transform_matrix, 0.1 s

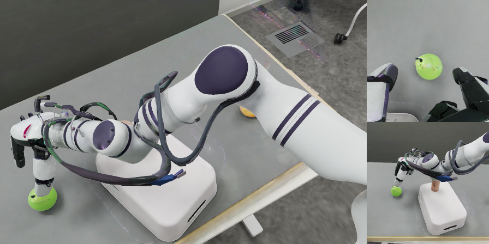R 296 531 129, -31 35 -88, 83 56 -7, 78, tips 34 16 152, 32 121 160, 2 70 89, -17 70 84, -36 71 81. Camera -46 260 753, 54 -11 -84, -22 -98 -1
matrix: -0.470 0.825 -0.313 0.296 0.752 0.560 0.348 0.531 0.463 -0.072 -0.883 0.129; gripper: 0.078; thumb: 0.034 0.016 0.152; index: 0.032 0.121 0.160; middle: 0.002 0.070 0.089; ring: -0.017 0.070 0.084; little: -0.036 0.071 0.081

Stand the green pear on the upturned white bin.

matrix: -0.468 0.825 -0.317 0.293 0.751 0.560 0.349 0.535 0.466 -0.074 -0.882 0.125; gripper: 0.083
